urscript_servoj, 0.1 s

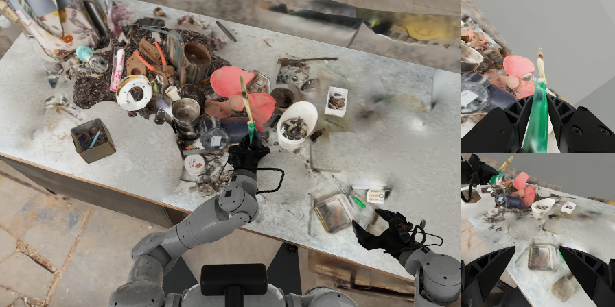R joints 11 56 -7 -129 56 31 49, 256 -403 233, 74 34 -58, 41 -91 -2, 80. L joints 57 -82 -36 -111 -64 -2 69, 527 -66 270, 96 -17 -20, -1 -77 63, 28. Camera 4 10 1219, 43 -1 -90, 0 -100 1
servoj([0.1845, 0.9767, -0.1167, -2.2465, 0.9751, 0.5430, 0.8580]) # right
rq_move(0) # right
servoj([0.9908, -1.4260, -0.6200, -1.9420, -1.1249, -0.0292, 1.2054]) # left
rq_move(165) # left

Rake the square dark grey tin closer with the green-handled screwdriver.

servoj([0.9405, -1.4342, -0.4921, -1.9219, -1.0927, 0.0143, 1.2015]) # left
rq_move(255) # left
